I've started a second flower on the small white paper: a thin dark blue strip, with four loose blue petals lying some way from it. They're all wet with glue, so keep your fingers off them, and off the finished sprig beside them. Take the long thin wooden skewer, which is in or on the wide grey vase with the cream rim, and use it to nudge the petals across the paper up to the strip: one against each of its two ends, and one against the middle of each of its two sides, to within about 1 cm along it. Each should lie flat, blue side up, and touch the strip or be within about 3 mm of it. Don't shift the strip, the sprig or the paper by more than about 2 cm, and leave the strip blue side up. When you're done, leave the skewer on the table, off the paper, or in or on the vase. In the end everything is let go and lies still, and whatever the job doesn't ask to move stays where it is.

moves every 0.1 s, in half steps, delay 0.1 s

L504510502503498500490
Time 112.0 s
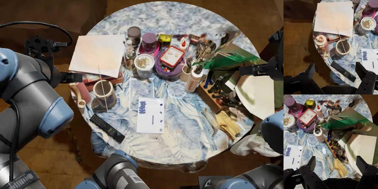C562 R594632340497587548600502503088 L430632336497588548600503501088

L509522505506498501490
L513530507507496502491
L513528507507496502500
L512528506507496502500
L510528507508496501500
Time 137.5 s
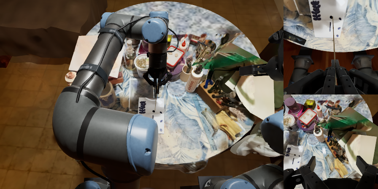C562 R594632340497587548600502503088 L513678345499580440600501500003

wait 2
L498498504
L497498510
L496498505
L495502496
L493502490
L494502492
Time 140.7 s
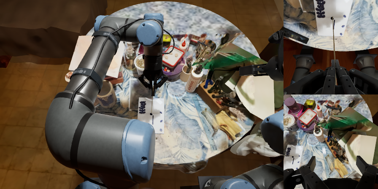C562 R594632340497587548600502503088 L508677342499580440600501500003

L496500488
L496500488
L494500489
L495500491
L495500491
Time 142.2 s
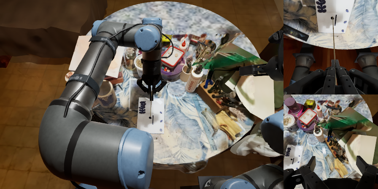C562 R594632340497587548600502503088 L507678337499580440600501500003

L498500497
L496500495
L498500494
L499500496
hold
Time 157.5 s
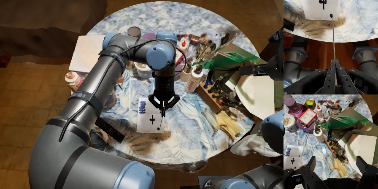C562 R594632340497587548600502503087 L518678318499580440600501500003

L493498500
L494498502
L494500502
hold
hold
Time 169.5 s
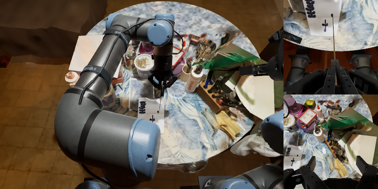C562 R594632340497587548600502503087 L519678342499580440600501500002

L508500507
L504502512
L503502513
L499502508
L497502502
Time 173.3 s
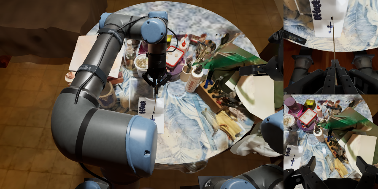C562 R594632340497587548600502503087 L512677345499580440600501500003

L497500492
L496500495
L496500495
L496500495
L496500495
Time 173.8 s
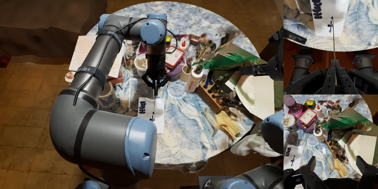C562 R594632340497587548600502503087 L512678343499580440600501500003

L496500495
L496500495
L496500495
L498500497
L498500497
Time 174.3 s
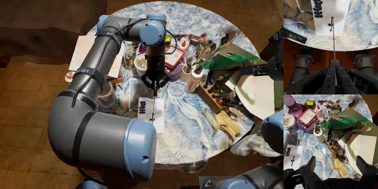C562 R594632340497587548600502503087 L511678342499580440600501500002

L496500495
L496500495
L498500497
hold
hold
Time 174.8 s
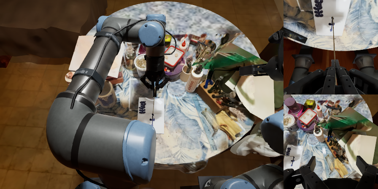C562 R594632340497587548600502503087 L510678342499580440600501500002

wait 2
L501496502
L502494506
L502482506
L501476504
L472452504503500500498
L445434504507500500498
L424420506510500500498
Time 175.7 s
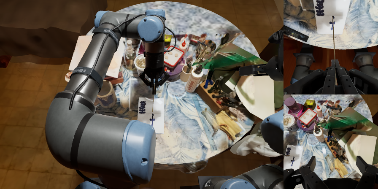C562 R594632340497587548600502503087 L506669343499581442600501500002

L425422504510500500498
L424422506508500501498
L425420504507500500498
L422422507507500500498
L422424507509500498498
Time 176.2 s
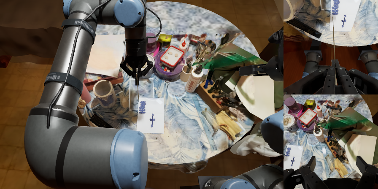C562 R594632340497587548600502503087 L490653344499585447600501500002

L416432509510498500498
L415436510510498500498
L432458510
L455474507
L471486505
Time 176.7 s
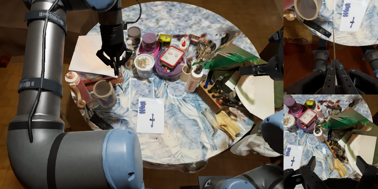C562 R594632340497587548600502503087 L472639346500588453600501501002

L471486505503500500498
L471488505
L471488505
L475488504
L474488505502502499498
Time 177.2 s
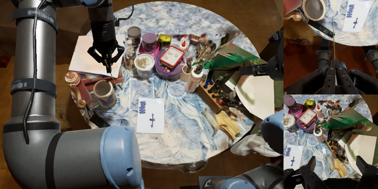C562 R594632340497587548600502503087 L465636347500589454600501501003

L472488506
L469488506503500500498
L471486505
L471488505
L474488505503500500498
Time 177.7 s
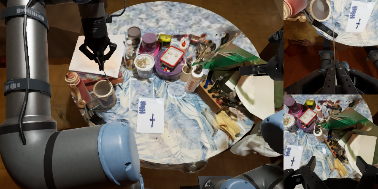C562 R594632340497587548600502503087 L459633348500589455600501501003

L476492505
L484494505
L484492502
L484494502
L482494503
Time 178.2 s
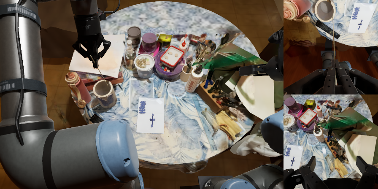C562 R594632340497587548600502503087 L454631348499590456600501501003

L484494505502500499498
L485496504
L487496503
L490494503
L490494503
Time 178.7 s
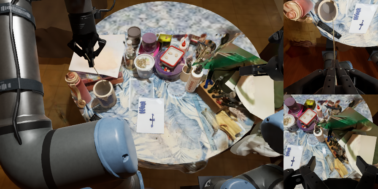C562 R594632340497587548600502503087 L451630349500590457600501501003

L491496502
L491498502
L492498503501500502498
L492498503
L494498502
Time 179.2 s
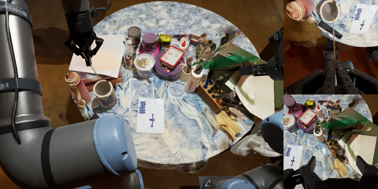C562 R594632340497587548600502503087 L449629350499591458600501501003

L496498501
L496496501
L494496502
L494498502
L494500502
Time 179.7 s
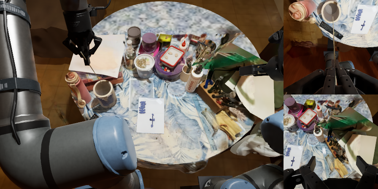C562 R594632340497587548600502503087 L448629350499591458600501501003

L496500501
L496498501
L496498501
L494498502502500499498
L494500502
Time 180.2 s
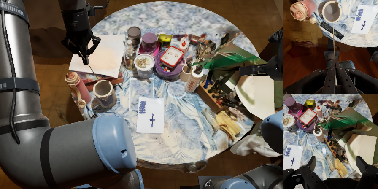C562 R594632340497587548600502503087 L447628350499591458600501501002

L497500502
hold
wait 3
L498512504
L496548511
L496594518
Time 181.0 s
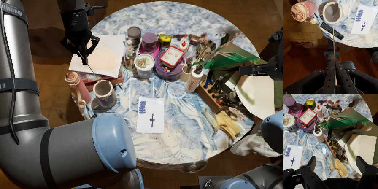C562 R594632340497587548600502503087 L446630350500591459600501501003

L496636518
L497658510
L500668497
L503658485
L505630481
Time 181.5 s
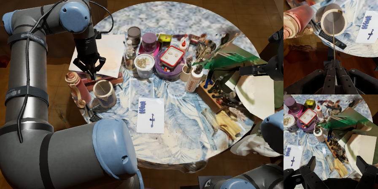C562 R594632340497587548600502503087 L446666352500591459600501501003

L505582484
L503536490
L502508496
hold
hold
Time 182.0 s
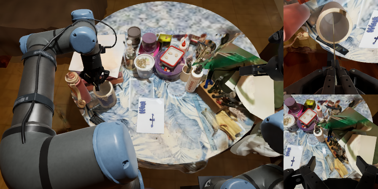C562 R594632340497587548600502503087 L446676350500591459600501501003

hold
L500500500500500500524
L500500500500500500524
L500500500500500500524
L500500500500500500511
hold
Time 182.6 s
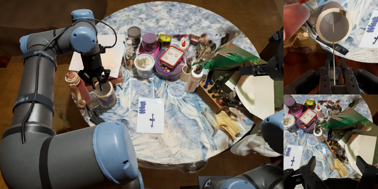C562 R594632340497587548600502503087 L446676350500591459600501501027

hold
hold
hold
hold
hold
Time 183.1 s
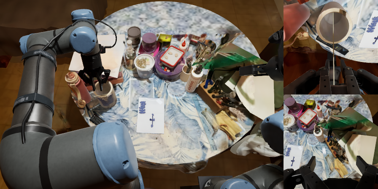C562 R594632340497587548600502503087 L446676350500591459600501501027

hold
L499466516500500500539
L499434531500500500539
L500410543500500500540
L500412543500500500537
L500412543500500500534
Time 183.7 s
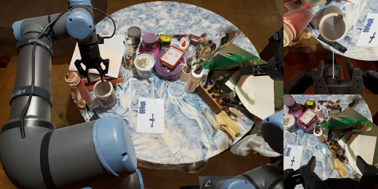C562 R594632340497587548600502503087 L446665355500591459600501501059

L499412541500500500522
L499446526497500500510
L500478510
hold
hold
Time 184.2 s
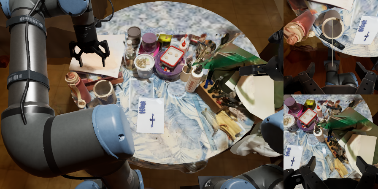C562 R594632340497587548600502503087 L446651361500591458600501501088

hold
hold
hold
hold
hold
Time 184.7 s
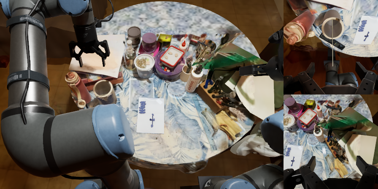C562 R594632340497587548600502503087 L446651361500591458600501501088

hold
hold
hold
hold
hold
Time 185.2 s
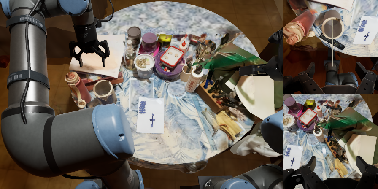C562 R594632340497587548600502503087 L446651361500591458600501501088

hold
hold
hold
hold
hold
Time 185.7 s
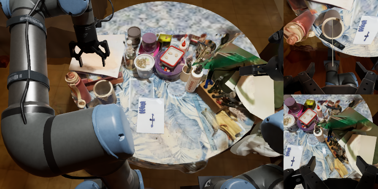C562 R594632340497587548600502503087 L446651361500591458600501501088

done
